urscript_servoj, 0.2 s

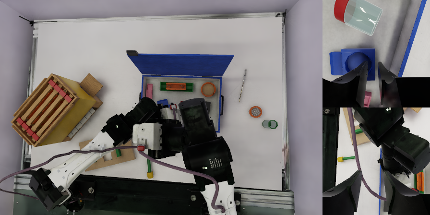R joints 18 96 114 -86 -55 -62, 272 -98 309, -4 84 -54, 100 1 -5, 38. L joints -47 122 95 -26 21 22, 328 -101 75, 13 -64 -75, -97 -25 5, 18. Camera 327 -194 896, 5 13 -99, 4 -99 -13
servoj([0.3156, 1.6811, 1.9822, -1.5078, -0.9578, -1.0764]) # right
rq_move(159) # right
servoj([-0.8142, 2.1260, 1.6545, -0.4577, 0.3702, 0.3800]) # left
rq_move(210) # left

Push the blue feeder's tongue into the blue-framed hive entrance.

servoj([-0.8156, 2.1328, 1.6355, -0.4291, 0.3703, 0.3790]) # left
